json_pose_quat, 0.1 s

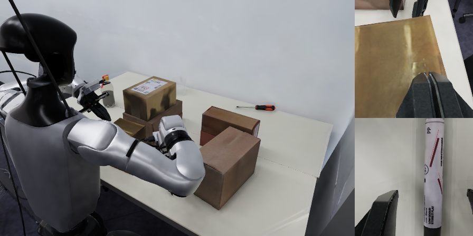R 218 -150 53, 25 29 -92, 76 -65 1, 42. L 198 55 180, -4 -88 -47, -100 8 -6, 0. Camera -273 -499 595, 73 46 -51, 53 -85 1
{"right": {"position": [0.218, -0.150, 0.053], "rotation": [0.079, -0.890, -0.413, -0.179], "gripper": 0.042}, "left": {"position": [0.198, 0.055, 0.180], "rotation": [0.362, 0.571, -0.639, 0.367], "gripper": 0.000}}

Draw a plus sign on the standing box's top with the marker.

{"right": {"position": [0.216, -0.152, 0.050], "rotation": [0.078, -0.893, -0.409, -0.171]}, "left": {"position": [0.197, 0.055, 0.179], "rotation": [0.365, 0.573, -0.637, 0.364]}}
